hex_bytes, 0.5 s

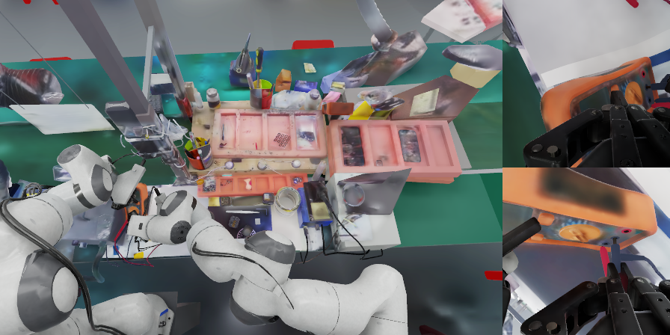R -472 1069 224, -73 65 20, 36 62 -70, 8. L -457 1028 307, 15 98 -10, -33 -5 -94, 0. Camera 1141, -1 92 39, 100 1 0

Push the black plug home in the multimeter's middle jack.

88C80284F800800800FFF7F8805828800800800FFF
